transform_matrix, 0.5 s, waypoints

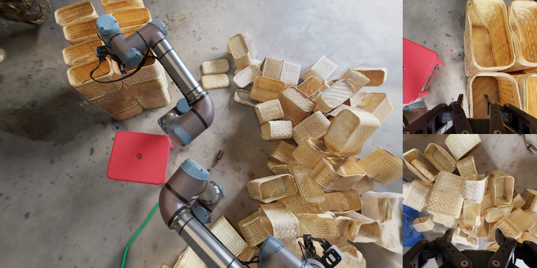R 441 -463 703, 48 -2 -88, 0 100 -2, 87. L -299 477 643, -19 7 -98, -17 98 10, 44. Camera 44 -158 1531, 3 25 -97, 99 -11 0
right matrix: -0.879 -0.003 0.477 0.441 -0.013 1.000 -0.016 -0.463 -0.477 -0.020 -0.879 0.703; gripper: 0.087
left matrix: -0.967 -0.172 -0.185 -0.299 -0.188 0.980 0.071 0.477 0.169 0.104 -0.980 0.643; gripper: 0.044

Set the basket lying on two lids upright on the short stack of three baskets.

right matrix: -0.879 -0.003 0.477 0.441 -0.013 1.000 -0.017 -0.462 -0.477 -0.021 -0.879 0.703
left matrix: -0.967 -0.172 -0.187 -0.297 -0.188 0.980 0.071 0.475 0.171 0.104 -0.980 0.671; gripper: 0.043
